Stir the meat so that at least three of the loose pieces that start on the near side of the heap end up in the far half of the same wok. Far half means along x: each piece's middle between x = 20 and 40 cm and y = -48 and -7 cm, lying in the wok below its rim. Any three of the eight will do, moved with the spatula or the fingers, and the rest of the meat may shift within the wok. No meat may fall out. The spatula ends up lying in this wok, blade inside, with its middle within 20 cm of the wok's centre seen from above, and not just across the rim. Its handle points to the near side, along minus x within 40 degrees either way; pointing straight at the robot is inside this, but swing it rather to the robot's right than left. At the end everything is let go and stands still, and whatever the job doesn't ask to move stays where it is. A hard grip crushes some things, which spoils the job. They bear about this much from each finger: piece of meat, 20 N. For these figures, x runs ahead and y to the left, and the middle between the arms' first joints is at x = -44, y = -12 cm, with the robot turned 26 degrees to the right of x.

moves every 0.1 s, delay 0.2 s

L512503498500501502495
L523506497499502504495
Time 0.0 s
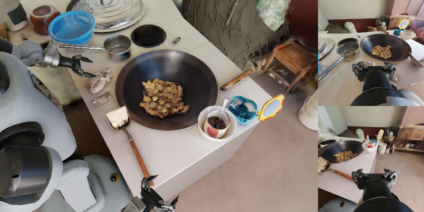C556 R509707301558557558571500430103e382667233 L422711448576562522529497404101e294658378

L541506493499504505487e508518555
L550509492499504506489e504496595
L556509489498506507483
L552514490499506509488
L552515492500505509483
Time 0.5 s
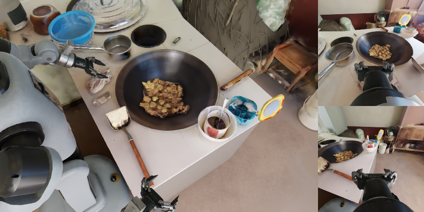C556 R509707301558557558571500430103e382667233 L442714444571569516525497403086e302658405

L552516493499505509488e566481593
L551518496499505508484e572491572
L549521500500504508489
L548528499499503509487
L550532502500503510492e580494537
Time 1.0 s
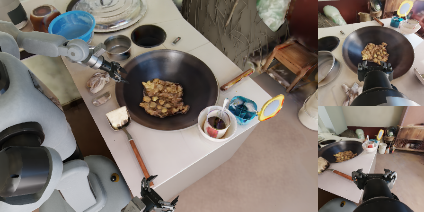C556 R509707301558557558571500430103e382667233 L468723438561579508517496402062e331651450

L547540503500503510492e577497527
L544545506500502509495e572501517
L533546510500500508500
L525546510500500507500
L517537507500499505500
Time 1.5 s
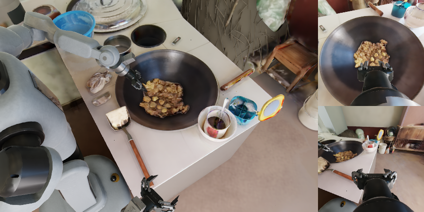C556 R509707301558557558571500430103e382667233 L490744437548587503513497401051e365653460

L511527507500499504500
L505514505e515495502
L502504504e507492504
L500500503
hold
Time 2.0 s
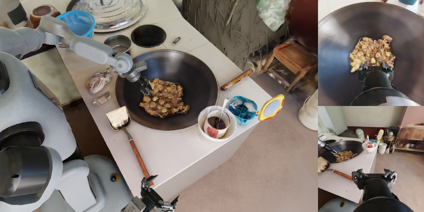C556 R509707301558557558571500430103e382667233 L494753438544590504513497401051e376655459

hold
hold
L502509501500501500495
L504518500500503500495
L505523499500503500494
L505524500500503501494e517495501
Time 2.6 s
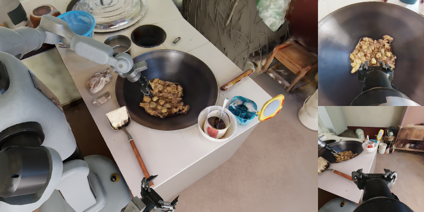C556 R509707301558557558571500430103e382667233 L495756439545589503511497401047e378655460

L503520500500502501495e517491503
L503513503501502500500
L502509501501501500494
L502507500501501500495
L501504499500501500494e508492502
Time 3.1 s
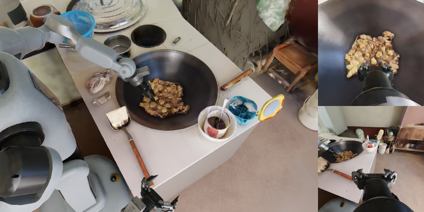C556 R509707301558557558571500430103e382667233 L497765439545590501507498400040e383654460

L499502499500500501494e506492503
L501499501501500500494
L501500499500500500494
L500500498500500500494
L500500498500501500494
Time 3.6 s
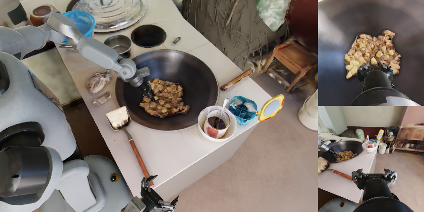C556 R509707301558557558571500430103e382667233 L497766439544590501507498400031e385652460

L500500498500501500494
L500500499500500500494
L500500499500500500494
L500500499500500500494
L500500499500500500495
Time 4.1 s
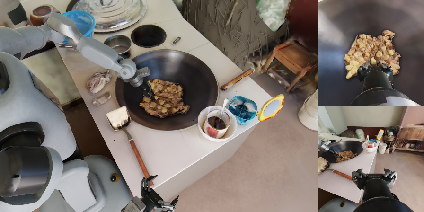C556 R509707301558557558571500430103e382667233 L497766439544590501507498400025e385652460

L500500500500500500507
hold
hold
L501490501
L502479503
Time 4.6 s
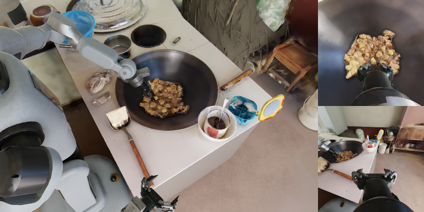C556 R509707301558557558571500430103e382667233 L497766439544590501507498400025e385651460

L512471517
L520470529e510476508
L526482542e520478505
L528495549
L524506548
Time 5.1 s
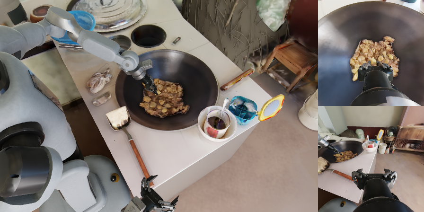C556 R509707301558557558571500430103e382667233 L504754446545589500506497400025e388647461

L523508548501497500500
L516512536501495500500
L509515524501494500500e519500494
L502516511500495500500e514498496
L501511509501497500500
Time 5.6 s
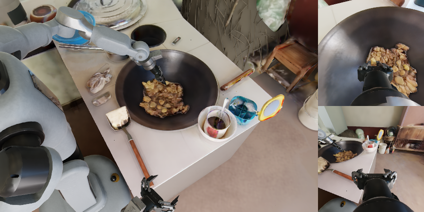C556 R509707301558557558571500430103e382667233 L515760462545589502511497401025e399645459

L501505507501498500519
L500502504500499500519
L499501502500500500514
L499500502e504494501
L500500502e504494501
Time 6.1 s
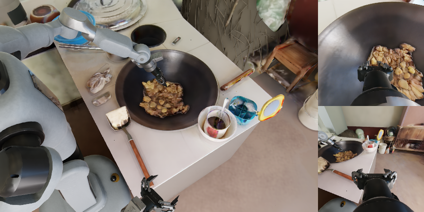C556 R509707301558557558571500430103e382667233 L515763464545589503513497401043e402645458

L501499502
hold
hold
hold
hold
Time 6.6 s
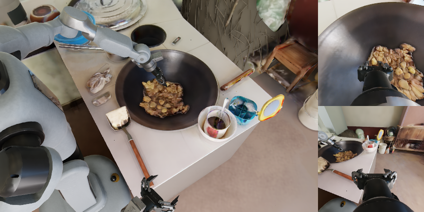C556 R509707301558557558571500430103e382667233 L515763464545589504513498401043e403644458

hold
hold
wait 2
L499487497500498500500
L498475494500496500500
L498474482500490500506
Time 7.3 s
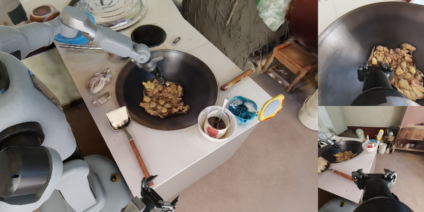C556 R509707301558557558571500430103e382667233 L514762465544590505515498401043e402644458

L495482471499484500506
L493494461498483500505e499505499
L492500464499482500500e505507496
L493501466500482501500
L494500464499481500500
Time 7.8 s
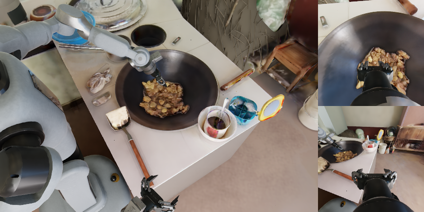C556 R509707301558557558571500430103e382667233 L512754455541589518544498410049e400644459

L494500466500481500500
L493501467500482500500
L494502465499482500500
L492503466499482500500e514524481
L494505468499489500500e510520484
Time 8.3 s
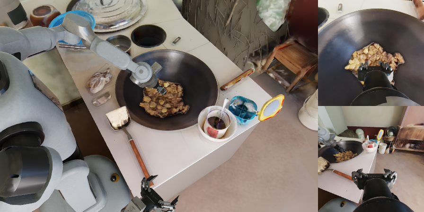C556 R509707301558557558571500430103e382667233 L508753439531589532575498434049e406652453

L493509471499496501500
L495505486
L498502494
hold
hold
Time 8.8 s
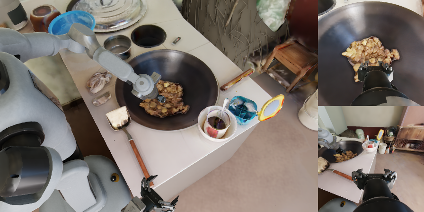C556 R509707301558557558571500430103e382667233 L507755430529590534580497439049e410658448

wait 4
L499511505500502499500
L498522510501504499500
L496525512
L500521509
L504513505500500500495
L501510503500500501495
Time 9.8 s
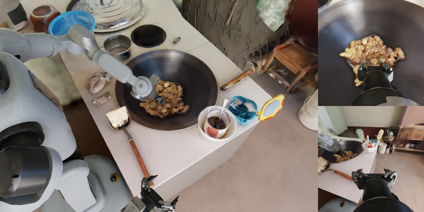C556 R509707301558557558571500430103e382667233 L507764433531589533577497437049e408660448

L501505501500500500494
L501502500500500500494
L500502500500500500494
L500501500499500500494
L500501499499500500494
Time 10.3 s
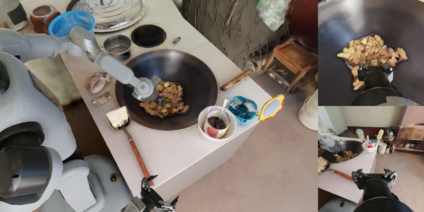C556 R509707301558557558571500430103e382667233 L507766434530589534578498437041e409661447

L499501500500500500494
L500500500500500500494
L500500500500500500494
L499500500500500500494
L499500500500500500494
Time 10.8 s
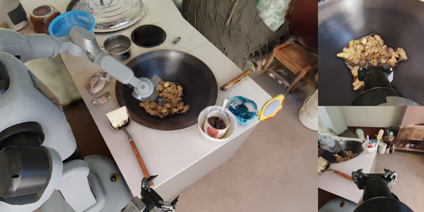C556 R509707301558557558571500430103e382667233 L508766434530589533577497437033e409661447

L500500500500500500495
L500500500500500500495
L500500500500500500507
L501489501
L502479502
L513471516
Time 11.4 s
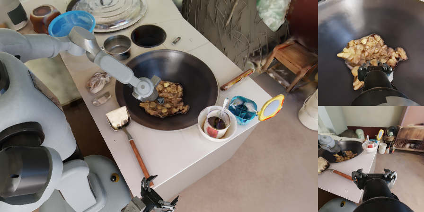C556 R509707301558557558571500430103e382667233 L507765434530590533578498437033e409659447

L520470527
L526481541
L529493547
L527502547501500500500e510504492
L526504545501501500500e511506490
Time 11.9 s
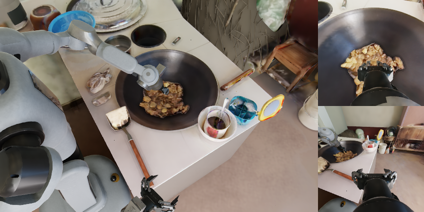C556 R509707301558557558571500430103e382667233 L517756447530590532577497436033e411655449

L515513530499502500500
L507517520500504501500
L503514511501504501500
L502511505500503500500
L501506502500502500519
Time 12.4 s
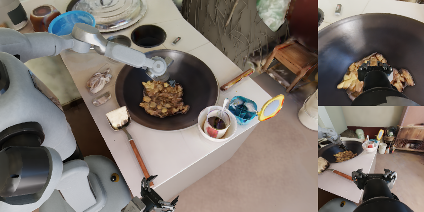C556 R509707301558557558571500430103e382667233 L525761460533589531572497431033e415656446

L499503502500501501519
L501501499500500500514
hold
hold
hold
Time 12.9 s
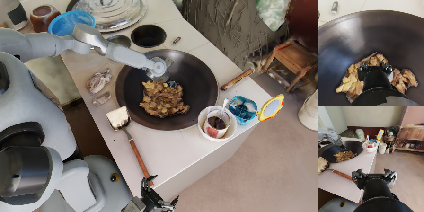C556 R509707301558557558571500430103e382667233 L525762460533590530571497430051e415656446

hold
L499489498
L498478496
L496474478500505499500
L492477460500510499500
L487488446499513500500
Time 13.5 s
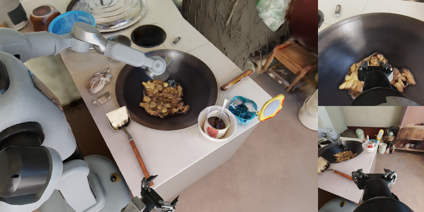C556 R509707301558557558571500430103e382667233 L522755456533589530569498428051e412655448

L485495442499513500500
L483500442500513500496e484514501
L483500442500513500500e485516499
L484501445498511500495
L486501450499509499500
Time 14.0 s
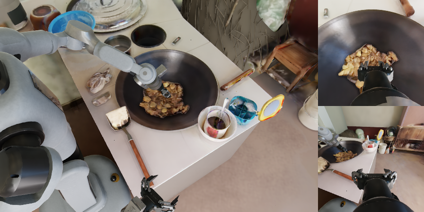C556 R509707301558557558571500430103e382667233 L514754431538590523553499415048e406657450

L488504463500505499500
L490506470
L496502485
L499500494e498506497
Le497505498
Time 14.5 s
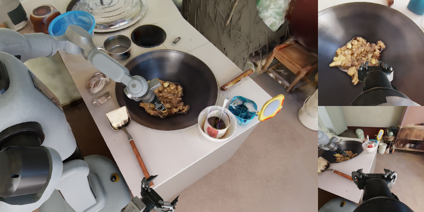C556 R509707301558557558571500430103e382667233 L509755415540589519546498411046e404661449

hold
hold
hold
L503510502500498500495
L506520505500496500495
L505523506499496501494
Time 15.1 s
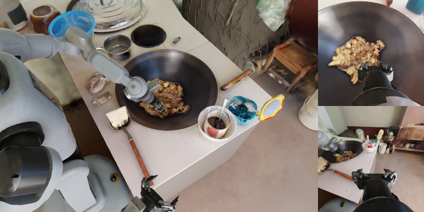C556 R509707301558557558571500430103e382667233 L510757415541589520548498412043e405663447

L504519507500496501500
L503513506500496500494
L502510502499498500494
L501506503500499500494
L501502501500500500494e498505497
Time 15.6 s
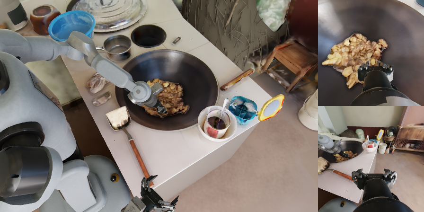C556 R509707301558557558571500430103e382667233 L512764417539590521552497415036e406666444

L500501499500500500494
L499501500500499500494
L500500500500500500494
L500500500500500500494
L501500500500500500494
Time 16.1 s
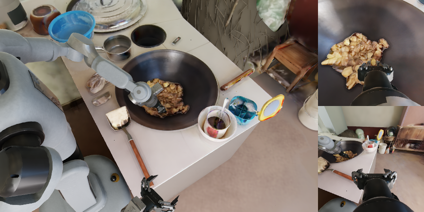C556 R509707301558557558571500430103e382667233 L512765417539590521552498415026e406667444

L501500500500500500494
L500500500500500500494
L500500500500500500494
L500500500500500500495
L501487502500500500507
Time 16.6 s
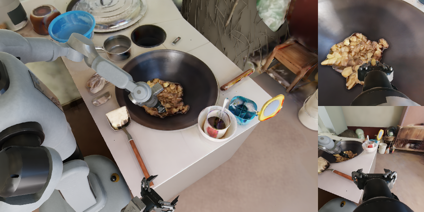C556 R509707301558557558571500430103e382667233 L512765417539590521552498415023e406666444

L502474504
L515471523
L525476538
L528489554e507490503
L529499557e511493499
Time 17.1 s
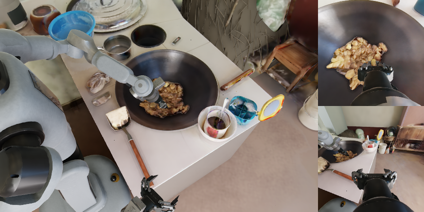C556 R509707301558557558571500430103e382667233 L519755426539590520551497414023e408663445

L528507556
L529506556
L520512544
L511519532
L504519516
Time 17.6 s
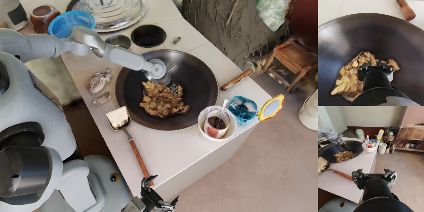C556 R509707301558557558571500430103e382667233 L533759449540589521552497415023e415659444

L501514509
L500508504500499500519e506493500
L499504501500500500519e505491502
L501498503501500500514
L501498502
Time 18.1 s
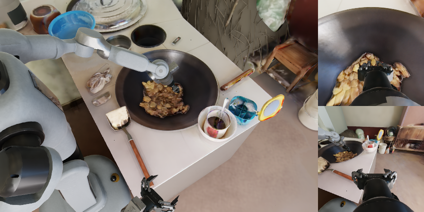C556 R509707301558557558571500430103e382667233 L533764452539590521552497415038e419658442

L500500502
hold
hold
hold
hold
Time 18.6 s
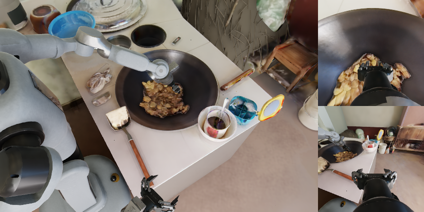C556 R509707302557556560572500431103e384666230 L533764452539590521553497415041e417656444

R498500501501496500500 L500487501
R496501502501492500500 L500475501
R494504499501487500493e519484474 L497458503500502498500
R492504500502483500493e525482470 L491450502500504498500
R491507498501482500490 L479451508501506497511
R492505499502482500494 L473455509501508495511
R492505499502482500492 L462464513502509495518e447471532
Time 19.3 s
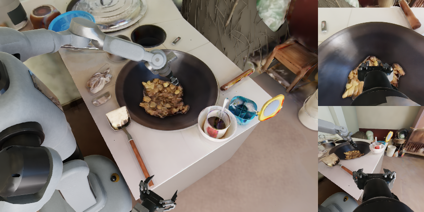C556 R504707304539553576589502454094e393662221 L527743457542588521549497413046e405648454

R493504499502482500494 L459468513502510495513e445469528
R492504501502481500492 L457471513502511495518
R492505503503481500494 L456472513501511495512
R492505504503482500492 L457471514501510495518
R492505504502482500494 L457471515502510495512
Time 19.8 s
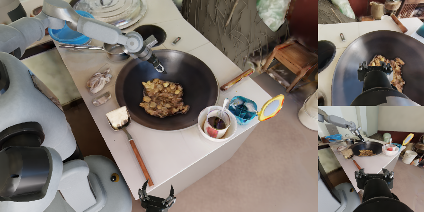C556 R499708304513549586599502484085e408659214 L508728467553583516535496406069e380636465

R491504505502481500491 L457472515502510495518
R491504506503481499494e547484488 L456472516501510495512
R490506508503482499491e549478489 L462475515501508496515
R487508509501481500494 L467479514501506497509
R483509517502481501489 L478485507501505497509
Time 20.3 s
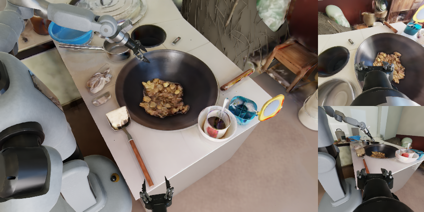C556 R493710308480544588598501522072e431655209 L485713478563578509517497401095e351625466

R482509524502482500492e553485503 L484489506501503498505
R479511534501489500490e540487503 L493495500
R478513539500495500494 L498498500
R478510535501498501494
R485505527
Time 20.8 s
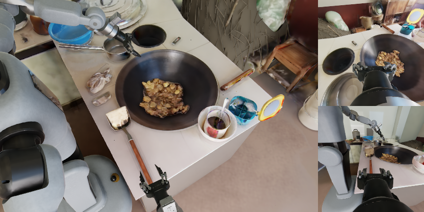C556 R485716323463542583591500540059e448651209 L479709480565576507513498401101e342622464

R492502514
R496499505
Re503497499
hold
hold
